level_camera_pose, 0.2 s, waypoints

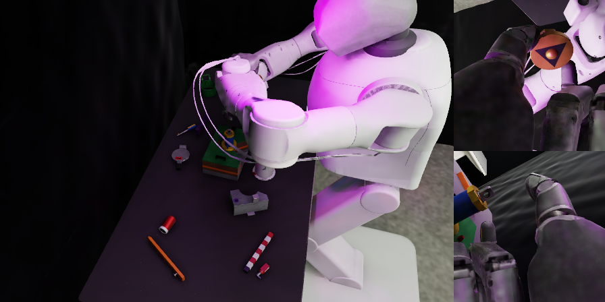R 32 831 985, 10 -16 -98, 44 -88 19, 52, tips -55 -62 202, -52 -125 202, -28 -77 98, -6 -78 91, 12 -85 82. L 96 703 996, 24 89 40, -15 -37 92, 36, tips -49 75 197, -48 121 197, -26 79 99, -6 81 93, 13 87 83. Camera 994, 0 72 69, 100 0 0
R508708496510484402544412519052t500500500i500500500m500500500r500500500l500500500 L524676499524589540485463592036t500500500i500500500m500500500r500500500l500500500

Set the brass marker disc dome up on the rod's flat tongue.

R508708496509484402544412519055 L518682493509596528495472596000
